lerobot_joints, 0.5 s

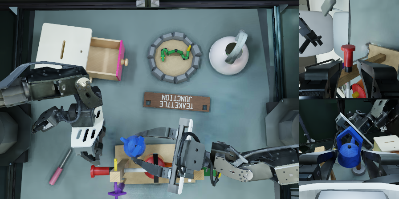R joints 14 -9 34 66 -27 -53, -33 18 280, 17 96 -22, 98 -19 -9, 44. L joints 18 4 18 -48 87 -154, -63 123 203, -77 -1 -64, 64 2 -77, 23. Camera 2 -8 858, 12 0 -99, -1 -100 0
{"right_j1.pos": 13.6, "right_j2.pos": -9.1, "right_j3.pos": 33.8, "right_j4.pos": 66.3, "right_j5.pos": -26.9, "right_j6.pos": -53.0, "right_grip.pos": 71, "left_j1.pos": 17.8, "left_j2.pos": 4.0, "left_j3.pos": 18.1, "left_j4.pos": -47.5, "left_j5.pos": 87.3, "left_j6.pos": -154.2, "left_grip.pos": 38}

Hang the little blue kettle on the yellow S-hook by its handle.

{"right_j1.pos": 31.6, "right_j2.pos": -4.1, "right_j3.pos": 22.8, "right_j4.pos": 94.6, "right_j5.pos": -52.1, "right_j6.pos": -69.4, "right_grip.pos": 0, "left_j1.pos": 17.8, "left_j2.pos": 4.0, "left_j3.pos": 18.1, "left_j4.pos": -47.5, "left_j5.pos": 87.3, "left_j6.pos": -154.2, "left_grip.pos": 39}
